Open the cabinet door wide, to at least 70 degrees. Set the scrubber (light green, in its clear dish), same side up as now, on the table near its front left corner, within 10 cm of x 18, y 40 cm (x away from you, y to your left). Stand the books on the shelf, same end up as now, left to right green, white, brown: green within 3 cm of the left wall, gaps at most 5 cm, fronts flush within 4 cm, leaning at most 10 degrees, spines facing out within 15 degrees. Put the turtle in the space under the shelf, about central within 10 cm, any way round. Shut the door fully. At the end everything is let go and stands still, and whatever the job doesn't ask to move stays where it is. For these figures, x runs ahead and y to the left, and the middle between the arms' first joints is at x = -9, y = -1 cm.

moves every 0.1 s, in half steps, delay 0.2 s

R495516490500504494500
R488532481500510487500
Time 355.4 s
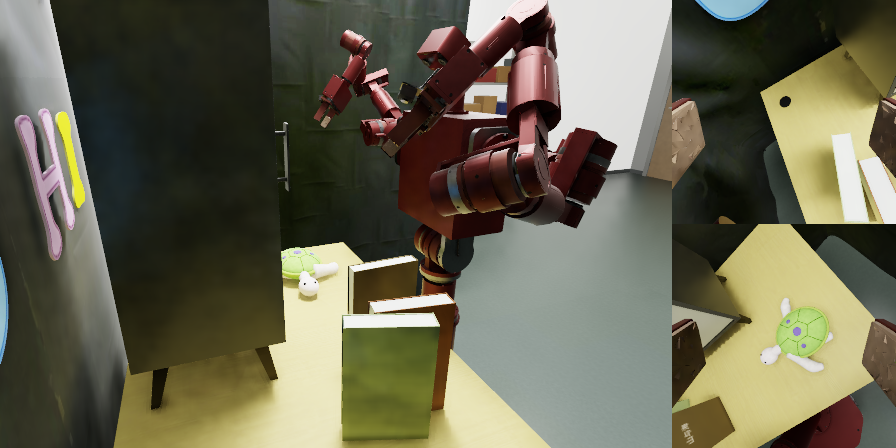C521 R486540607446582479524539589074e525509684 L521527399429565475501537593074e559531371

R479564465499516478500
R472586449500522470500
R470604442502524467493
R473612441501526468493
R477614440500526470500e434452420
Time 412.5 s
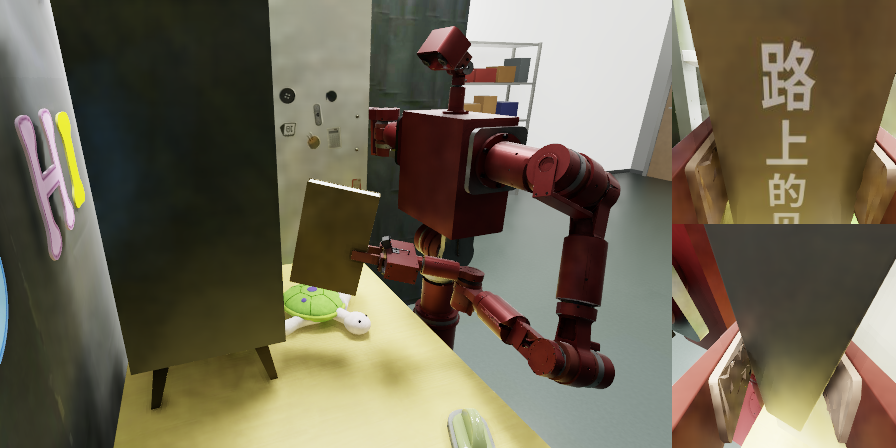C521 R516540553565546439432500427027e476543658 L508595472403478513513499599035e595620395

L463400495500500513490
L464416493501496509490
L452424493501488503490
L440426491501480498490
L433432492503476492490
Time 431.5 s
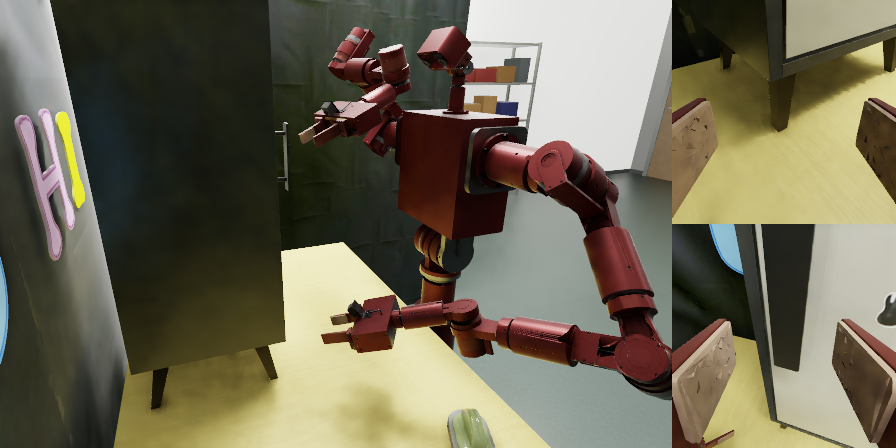C521 R486534461427535441437500578045e505494565 L496633436409533525526500597062e613599367

hold
hold
hold
hold
hold
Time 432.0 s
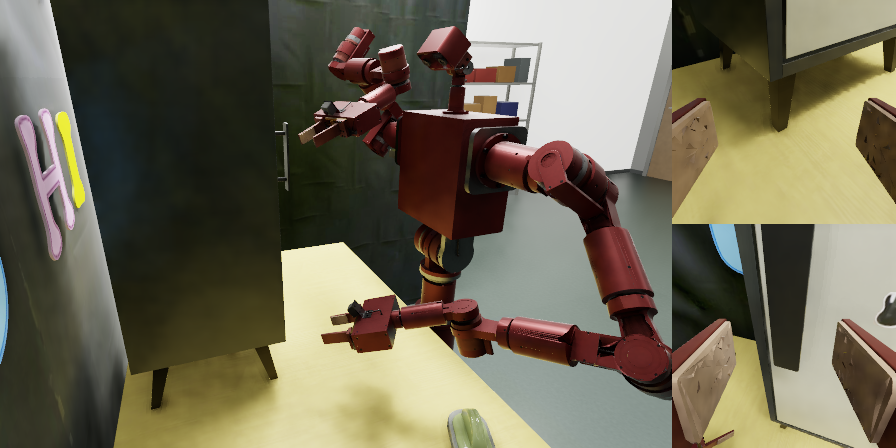C521 R486534461427535441437500578045e505494565 L496633436409533525526500597062e613599367

hold
hold
hold
hold
hold
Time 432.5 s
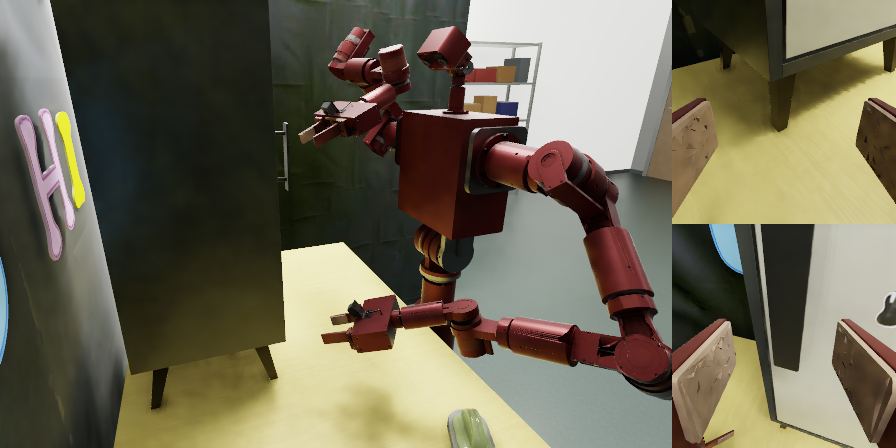C521 R486534461427535441437500578045e505494565 L496633436409533525526500597062e613599367

done
